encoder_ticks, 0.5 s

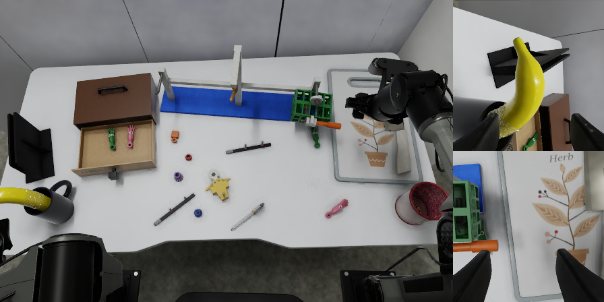R joints 0 93 -74 -4 53 12, 385 -306 181, 39 -2 -92, -17 -98 -5, 51. L joints 100 64 -29 -65 65 36, 148 506 198, 80 31 -52, 55 -3 83, 58. Camera 3 -5 844, 40 4 -92, 0 -100 -4
2048,3102,1209,1997,2650,2182,51,3182,2778,1713,1307,2783,2461,58

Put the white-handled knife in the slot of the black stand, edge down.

1815,3185,1203,2032,2787,1953,52,3181,2769,1704,1308,2782,2456,58
